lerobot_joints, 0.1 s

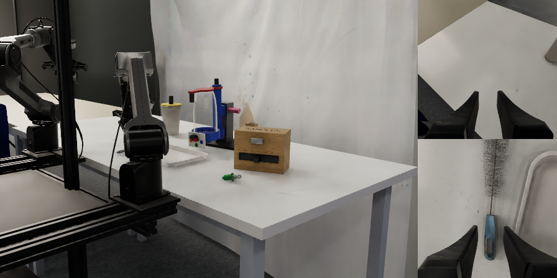R joints 56 135 -116 -1 63 51, 249 168 53, 13 17 -98, 22 -97 -14, 33. L joints 35 34 -38 -1 51 0, 154 418 245, 56 48 -67, 62 -78 -3, 25. Camera -523 -1103 349, 65 73 -20, 75 -66 0
{"right_j1.pos": 56.1, "right_j2.pos": 135.2, "right_j3.pos": -116.2, "right_j4.pos": -1.4, "right_j5.pos": 62.6, "right_j6.pos": 50.9, "right_grip.pos": 33, "left_j1.pos": 35.4, "left_j2.pos": 34.0, "left_j3.pos": -37.5, "left_j4.pos": -1.0, "left_j5.pos": 50.7, "left_j6.pos": 0.3, "left_grip.pos": 25}

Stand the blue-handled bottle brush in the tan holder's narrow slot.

{"right_j1.pos": 55.9, "right_j2.pos": 136.2, "right_j3.pos": -114.6, "right_j4.pos": -1.2, "right_j5.pos": 58.8, "right_j6.pos": 50.4, "right_grip.pos": 33, "left_j1.pos": 35.3, "left_j2.pos": 33.8, "left_j3.pos": -37.2, "left_j4.pos": -1.1, "left_j5.pos": 51.2, "left_j6.pos": 0.5, "left_grip.pos": 26}
